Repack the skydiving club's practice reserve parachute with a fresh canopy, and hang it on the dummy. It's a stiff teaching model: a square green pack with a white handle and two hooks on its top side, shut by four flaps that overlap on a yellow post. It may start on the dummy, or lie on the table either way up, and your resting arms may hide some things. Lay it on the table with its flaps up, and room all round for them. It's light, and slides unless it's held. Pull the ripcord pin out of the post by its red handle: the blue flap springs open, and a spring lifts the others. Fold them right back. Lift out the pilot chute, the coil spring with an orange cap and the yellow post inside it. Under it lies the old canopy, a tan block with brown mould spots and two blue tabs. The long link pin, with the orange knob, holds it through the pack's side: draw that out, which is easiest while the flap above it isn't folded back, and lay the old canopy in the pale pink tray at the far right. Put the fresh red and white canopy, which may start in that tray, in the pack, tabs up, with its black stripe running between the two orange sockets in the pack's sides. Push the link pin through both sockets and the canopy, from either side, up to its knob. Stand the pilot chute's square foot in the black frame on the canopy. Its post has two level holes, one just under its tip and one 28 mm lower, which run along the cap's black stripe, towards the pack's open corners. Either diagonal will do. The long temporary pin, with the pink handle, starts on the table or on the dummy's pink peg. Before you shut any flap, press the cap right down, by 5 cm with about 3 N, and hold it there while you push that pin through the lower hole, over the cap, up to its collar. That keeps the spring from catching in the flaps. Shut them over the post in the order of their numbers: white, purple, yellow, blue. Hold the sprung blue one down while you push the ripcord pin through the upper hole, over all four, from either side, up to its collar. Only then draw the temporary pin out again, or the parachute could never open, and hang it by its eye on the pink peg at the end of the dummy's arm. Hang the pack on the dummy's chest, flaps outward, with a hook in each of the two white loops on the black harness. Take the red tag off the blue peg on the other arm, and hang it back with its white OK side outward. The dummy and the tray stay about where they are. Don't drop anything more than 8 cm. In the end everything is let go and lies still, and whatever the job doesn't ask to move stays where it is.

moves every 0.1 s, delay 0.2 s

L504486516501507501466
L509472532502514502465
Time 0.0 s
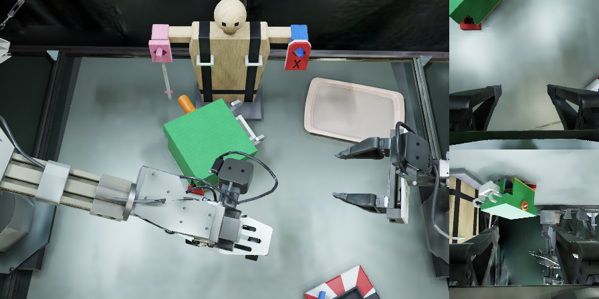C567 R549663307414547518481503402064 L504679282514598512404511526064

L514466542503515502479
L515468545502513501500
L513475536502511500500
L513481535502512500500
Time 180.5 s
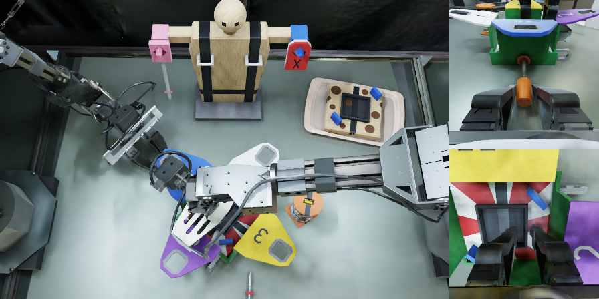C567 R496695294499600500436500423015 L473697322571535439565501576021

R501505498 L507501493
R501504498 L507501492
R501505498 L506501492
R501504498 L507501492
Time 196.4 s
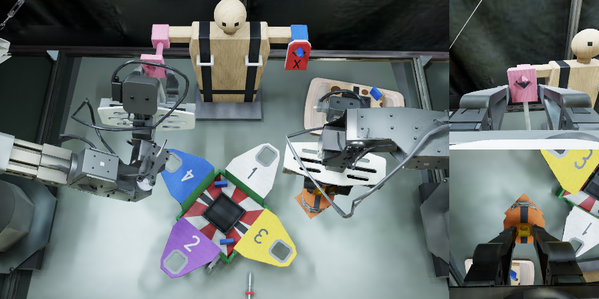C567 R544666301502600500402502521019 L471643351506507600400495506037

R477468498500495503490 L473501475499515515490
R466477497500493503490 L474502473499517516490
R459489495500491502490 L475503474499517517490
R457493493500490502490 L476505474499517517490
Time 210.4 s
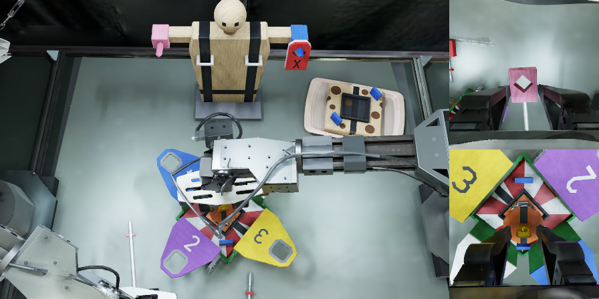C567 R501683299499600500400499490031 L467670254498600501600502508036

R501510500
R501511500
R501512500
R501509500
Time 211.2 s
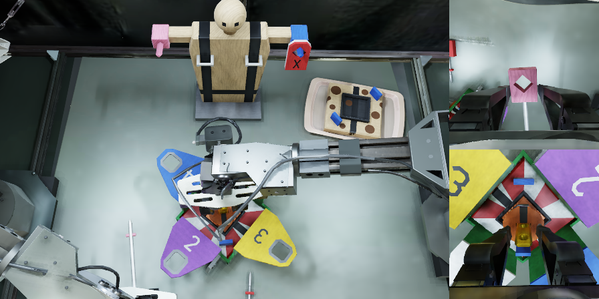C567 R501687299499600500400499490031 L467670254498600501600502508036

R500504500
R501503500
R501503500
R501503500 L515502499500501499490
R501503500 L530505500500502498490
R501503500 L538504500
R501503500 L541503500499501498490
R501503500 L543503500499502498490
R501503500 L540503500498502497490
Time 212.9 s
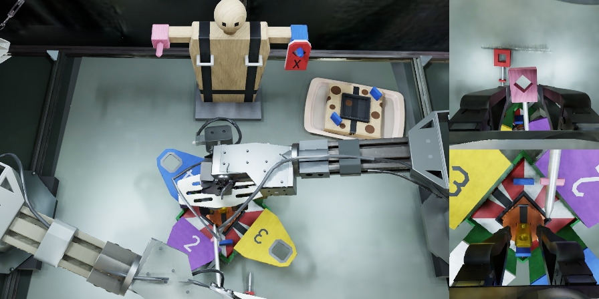C567 R501687299499600500400499490031 L501677253502600499600498501036

R501503500 L507504506
R501503500 L504503506
R501503500 L502504506
R501503500 L500505507
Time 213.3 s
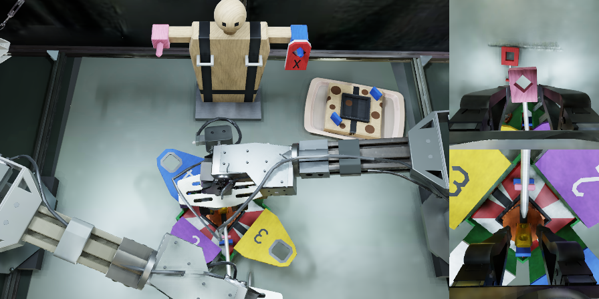C567 R501687299499600500400499490031 L505679255503600498600497502036

R501503500 L499506506
R501503500 L499506507
R501503500 L499504506
R501503500 L499502504
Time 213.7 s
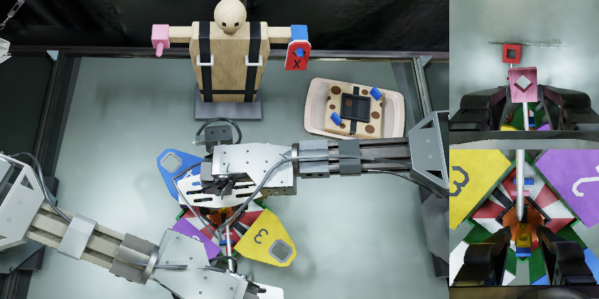C567 R501687299499600500400499490031 L506681257504600498600496501036

R501503500 L498500502
R501503500 L498500501
R501503500 L498500501
R501503500
R501503500 L498500501
R501503500
R501503500 L498499501
R501503500 L499498501
R501503500 L500498501
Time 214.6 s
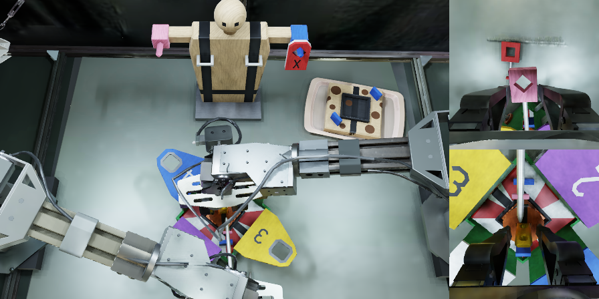C567 R501687299499600500400499490031 L506683258504600498600496502036

R501503500 L500497501
R501503500 L500498501
R501503500
R501503500 L500498501
R501503500 L500498501
R501503500 L500498501
R501503500 L500498501
R501503500 L500498501
R501503500 L500497501
R501503500 L500498500
R501503500 L500497500
R501503500 L500498500
R501503500 L500498500
R501503500 L500498500
R501503500 L500498500
R501503500 L500501501
R501503500 L499505502
R501503500 L499506502
R501503500 L500506502
R501503500 L500506502
R501503500 L499507502501499500490
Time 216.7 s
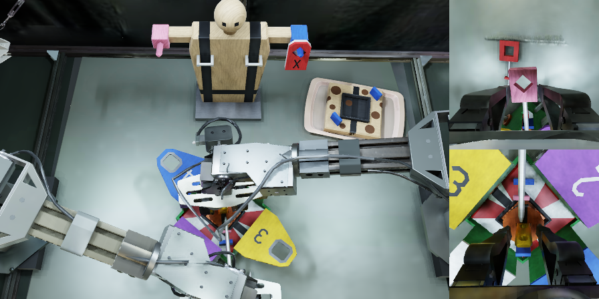C567 R501687299499600500400499490031 L506684258504600498600496502036

R501503500 L499508503
R501503500 L499510503
R501503500 L499510503
R501503500 L499508503
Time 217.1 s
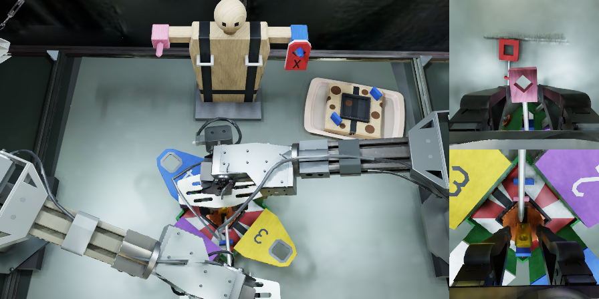C567 R501687299499600500400499490031 L505686259504600498600496502036

R501503500 L499505502
R501503500 L500504501
R501503500 L500504501
R501503500 L500503501
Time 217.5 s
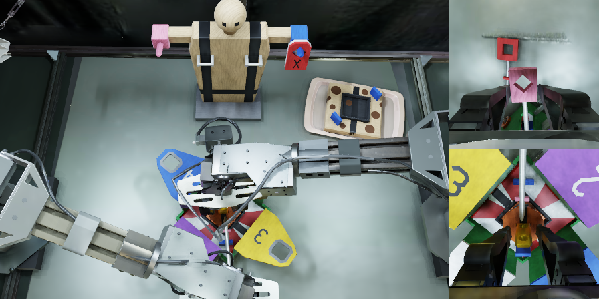C567 R501687299499600500400499490031 L505687259504600498600496502036

R501503500 L500502501
R501503500 L499503501
R501503500 L499503501
R501503500 L500503501
R501503500 L500502501
R501503500 L500502501
R501503500 L500502501
R501503500 L500502501
R501503500 L500502501
R501503500
R501503500
R501503500
R501503500
R501503500
R501503500 L499500502
R501503500 L499500505
R501503500 L498500507
R501503500 L498498508
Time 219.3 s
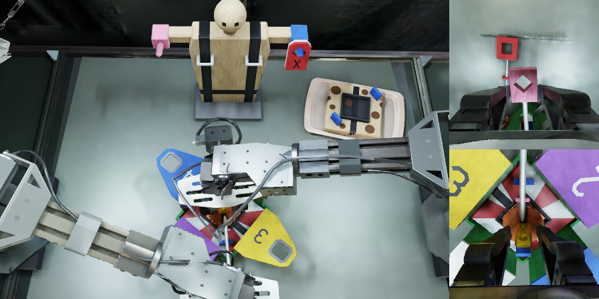C567 R501687299499600500400499490031 L505688260504600499600496503036

R501503500 L498497507
R501503500 L499495508
R501503500 L500494508
R501503500 L500495508
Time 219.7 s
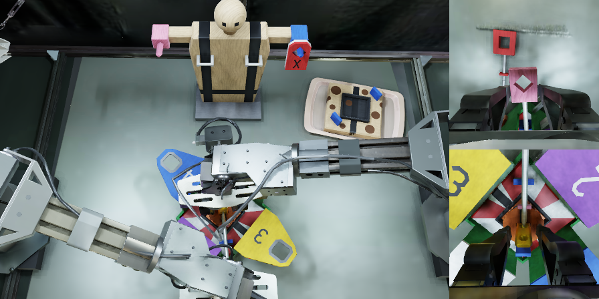C567 R501687299499600500400499490031 L504689262502600499600498503036

R501503500 L500494508
R501503500 L500493508
R501503500 L499493508
R501503500 L499494507
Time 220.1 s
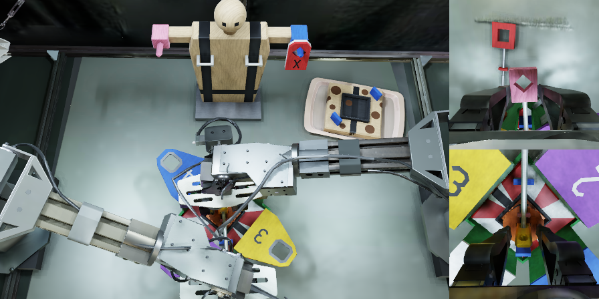C567 R501687299499600500400499490031 L504690265502600499600498503036

R501503500 L499493507
R501503500 L500494507
R501503500 L500493507
R501503500 L500493508
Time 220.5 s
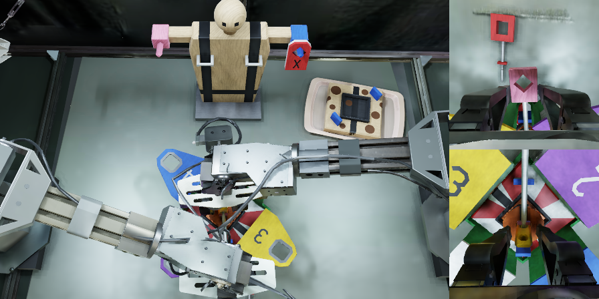C567 R501687299499600500400499490031 L504690268502600499600498503036

R501503500 L500494508
R501503500 L500494508
R501503500 L501494509
R501503500 L501494508
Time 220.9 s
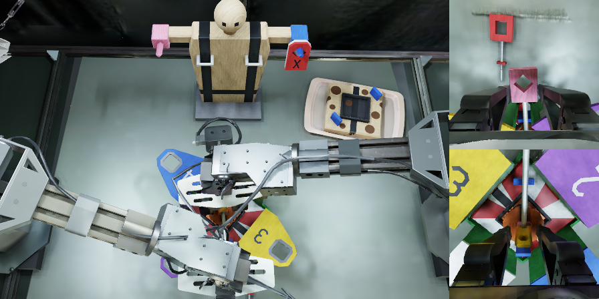C567 R501687299499600500400499490031 L504689268503600498600497502036

R501503500 L501495509
R501503500 L501494508
R501503500 L501494508
R501503500 L501494509
R501503500 L501494508
R501503500 L501495508
R501503500 L501494508
R501503500 L500500500500500500490
R501503500 L500500500
R501503500
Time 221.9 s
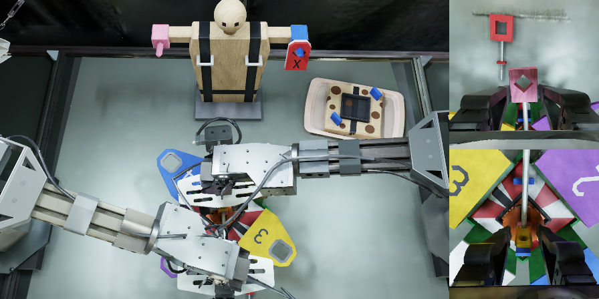C567 R501687299499600501401499490031 L504689268503600498600497502036

R501503500
R501503500 L500500500500500500516
R501503500 L500500500500500500516
R501503500 L500500499500500500514
R501503500 L499500494
R501503500 L500500494
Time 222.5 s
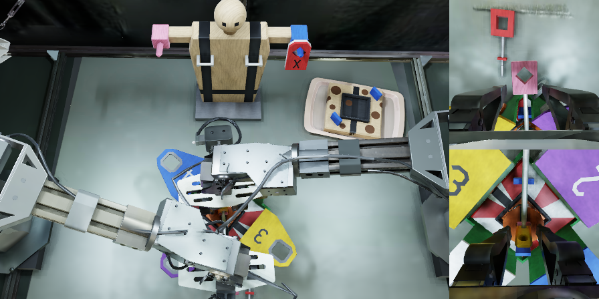C567 R501687299499600501401499490031 L504689269503600498600497503049

R501503500 L500500494
R501503500 L500500494
R501503500 L500500494
R501503500 L500500494
R501491500 L498483494
R501480500 L497465494499500499500
R500470500 L495457489498494495500
R497462500 L494458483496487490500
